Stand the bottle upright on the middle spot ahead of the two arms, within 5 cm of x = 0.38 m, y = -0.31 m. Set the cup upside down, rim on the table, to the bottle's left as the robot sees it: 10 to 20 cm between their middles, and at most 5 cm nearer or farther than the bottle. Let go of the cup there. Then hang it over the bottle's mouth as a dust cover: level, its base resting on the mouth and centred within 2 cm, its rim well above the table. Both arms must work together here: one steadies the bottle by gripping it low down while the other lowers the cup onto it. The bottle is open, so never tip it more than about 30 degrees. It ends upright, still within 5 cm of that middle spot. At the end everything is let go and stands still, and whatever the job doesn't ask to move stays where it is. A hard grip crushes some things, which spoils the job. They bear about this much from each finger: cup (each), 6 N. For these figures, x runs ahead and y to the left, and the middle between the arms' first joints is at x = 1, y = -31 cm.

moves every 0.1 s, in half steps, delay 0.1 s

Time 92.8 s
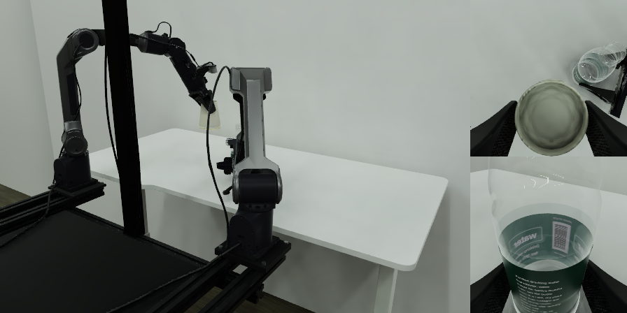C518 R506607563494530595600500506061 L482564574547586519540499408059

L555454467501514504500
L560468464501516504500
L561480465501514504500
L542490476501510502500
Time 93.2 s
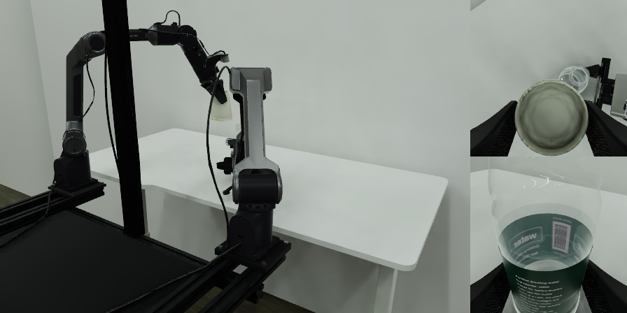C518 R506607563494530595600500506061 L492555569548586515532499405059

L536496478501508502500
L532498480501508502500
L534500482501508502500
L529500482501506502500
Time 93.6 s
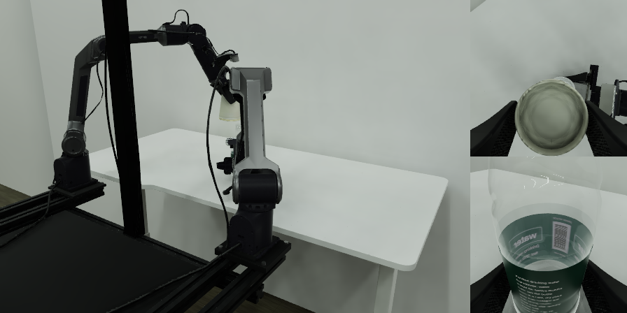C518 R506607563494530595600500506061 L499555565548587512527499404059

L524500486
L520498486503504501500
L516498489
L515496490503504501500
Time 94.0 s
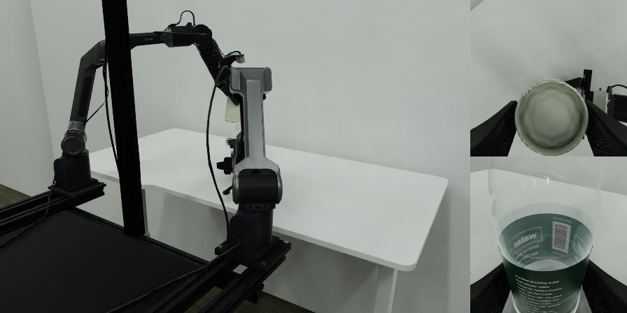C518 R506607563494530595600500506061 L504555562548587511523499403059

L514498493
L513498494
L508498494
L505496497
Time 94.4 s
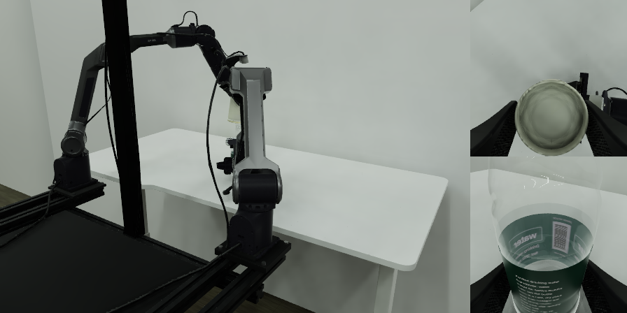C518 R506607563494530595600500506061 L507555561549587510522499402059

hold
hold
hold
hold
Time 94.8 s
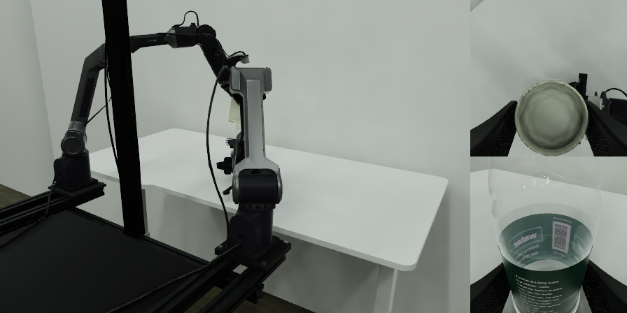C518 R506607563494530595600500506061 L507555560549587510521499402059

hold
hold
hold
hold
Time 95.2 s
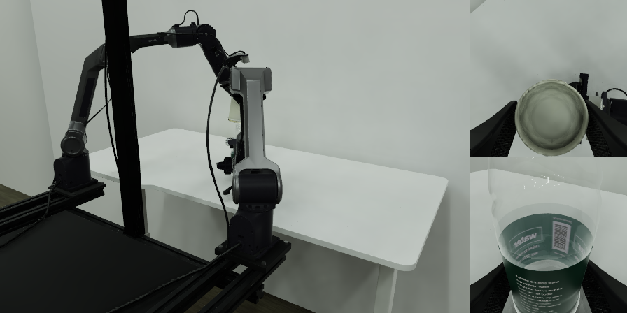C518 R506607563494530595600500506061 L507555560548587511522500402059

hold
L500530500
L501560502
L501558502
L502558503
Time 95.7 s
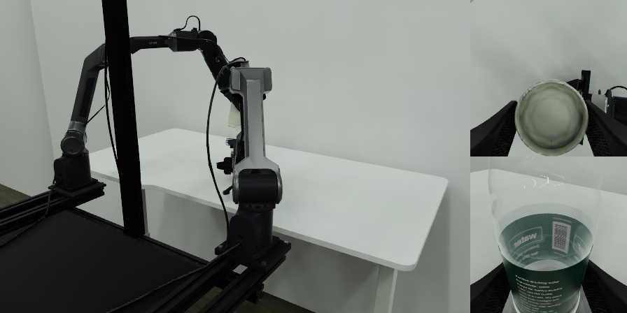C518 R506607563494530595600500506061 L507561560547588510522500402059

L503558505
L503556505
L503546505
L502534506
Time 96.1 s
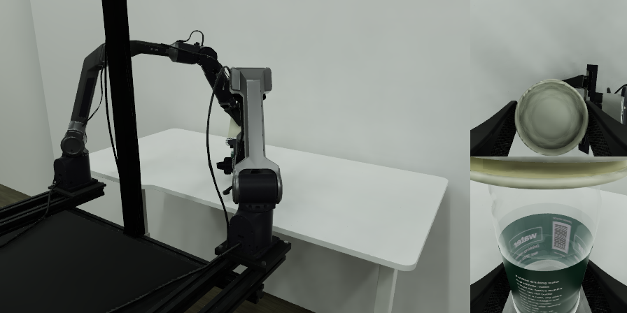C518 R506607563494530595600500506061 L506571560546588510522500402059

L502528506
L500518507
L500508507
L500504507501500497532
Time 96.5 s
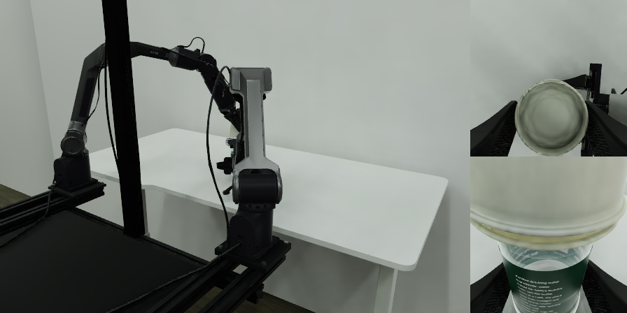C518 R506607563494530595600500506061 L507576560548587511522500402059

L500504507499500498532
L500504507499500498519
L499504506
L499504503
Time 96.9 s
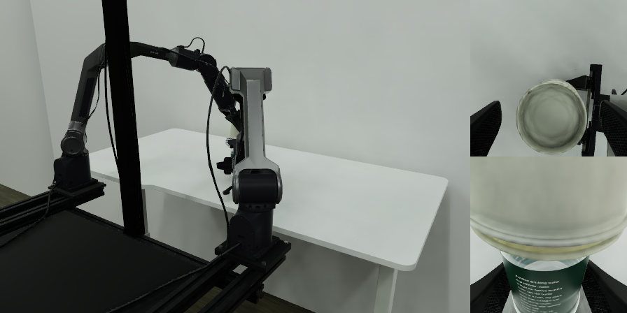C518 R506607563494530595600500506061 L507576560548587511522500402090

hold
hold
R502500499500500500540 L479478495501498497500
R500500500500500500540 L459458490503498493500
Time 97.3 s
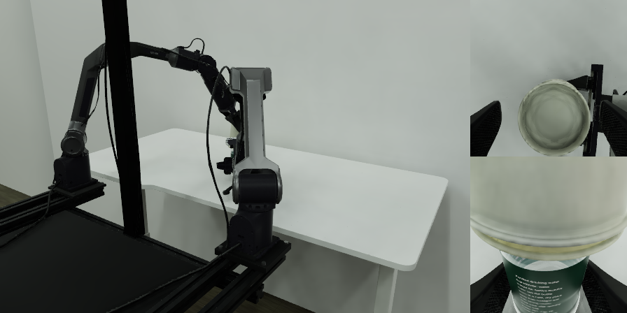C518 R506608563494530595600500506068 L506576560548587510522500402090

R500500500500500500525 L458450488502498492500
R501492470496500501506 L460442488503498491500
R504486442493500500500 L459444490503498491500
R505482426490500500500 L457448491502498492500
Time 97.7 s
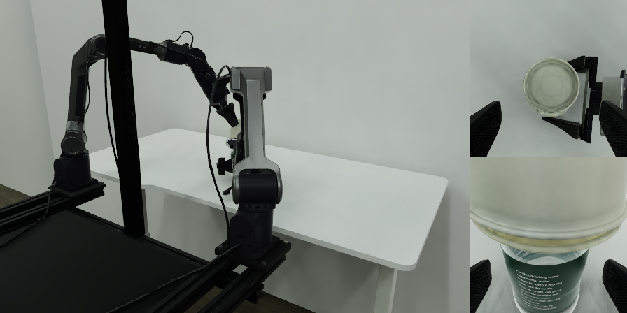C518 R506608560494532595600500506099 L500569559551585511522500402090

R503482444493500500500 L468462493503498493500
R503480454 L474468494
R502482457496500501500 L475472493501498497500
R502484457 L475472493501500497500
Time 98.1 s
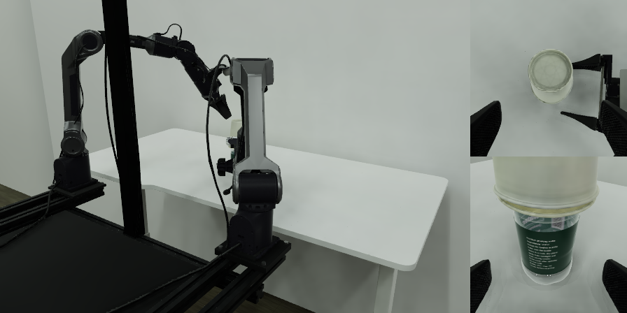C518 R506606551494536593600500506099 L495563557554583512522500403090

R502486464 L475476493501500497500
R501488470497500499500 L478480493
R502486474 L481484494
R501486477 L482486495
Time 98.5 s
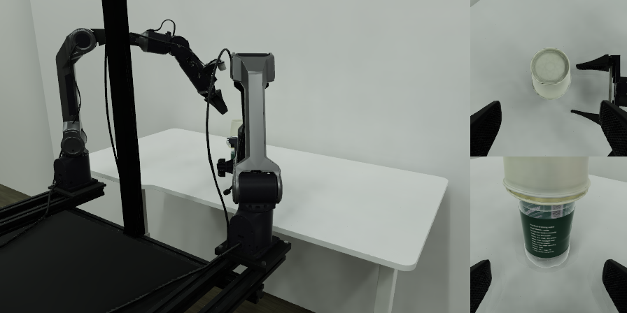C518 R507604546495538592600500506099 L492560557556582513522500403090

R501490477498500501500 L484486494500498500500
R501490477 L483486492
R501490480 L484488494
R501492484 L487492495
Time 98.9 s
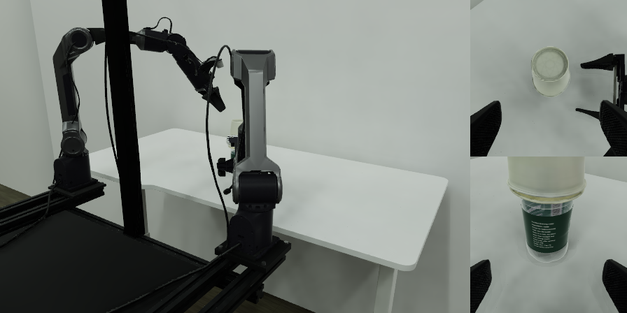C518 R507603543495539592600500506099 L491558556557581513523500403090

R502492492 L489494495
R501492494 L492496496
R501492494 L493496497
R501492494 L493496497
R501492494 L493496497
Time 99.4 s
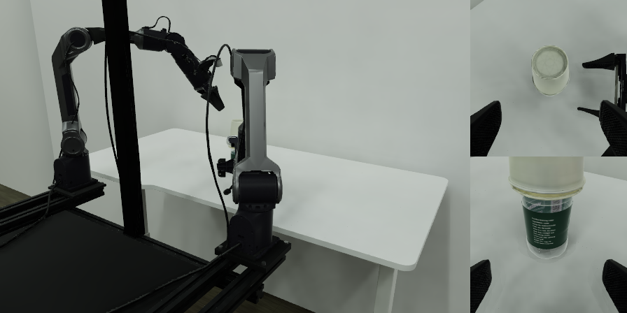C518 R507603542495540591600500506099 L490557556557581513523500403090

R501492497 L495496496
R500494500 L498496497
R501494502
R501496502
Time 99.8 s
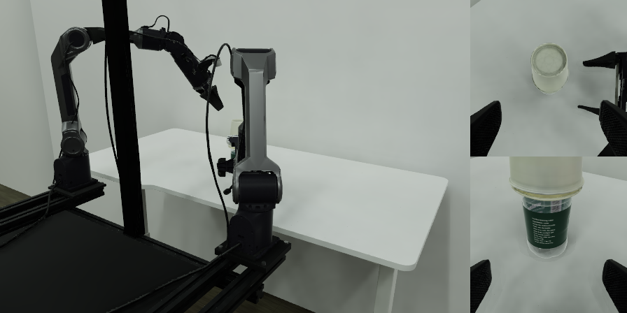C518 R507603541495540592600500506099 L489557556556582513523499403090

hold
hold
hold
hold
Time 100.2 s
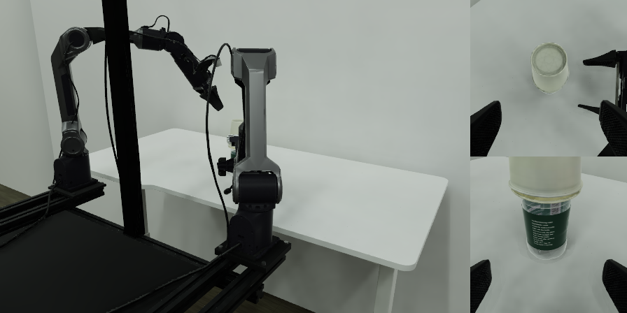C518 R507602541495539592600500506099 L489557556556582513523500403090

hold
hold
hold
hold
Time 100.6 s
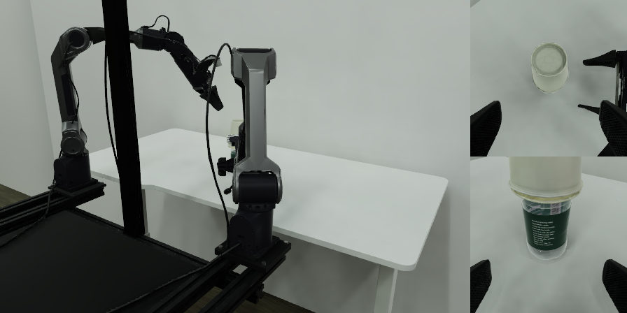C518 R507602541494539592600500506099 L489557556556582513523500403090

hold
hold
hold
hold
